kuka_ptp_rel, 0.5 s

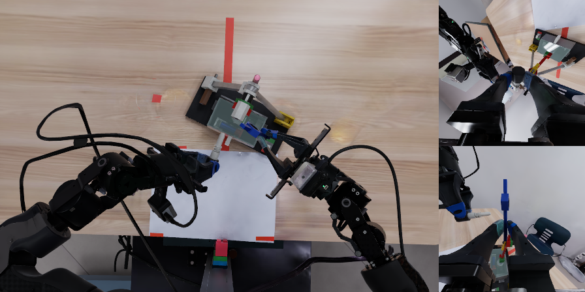R joints 3 49 -24 104 24 23 20, 309 -53 318, 57 82 9, 78 -57 27, 6. L joints -56 -62 62 116 64 -15 -49, 254 36 287, 15 -75 -64, 40 64 -66, 22. Camera 222 20 1209, 7 0 -100, 4 -100 0

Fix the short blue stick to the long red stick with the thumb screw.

R: GRIP(0.0)
L: PTP_REL {A1 -13.53, A2 8.25, A3 1.74, A4 0.21, A5 5.75, A6 -10.11, A7 -13.42}
L: GRIP(0.0)
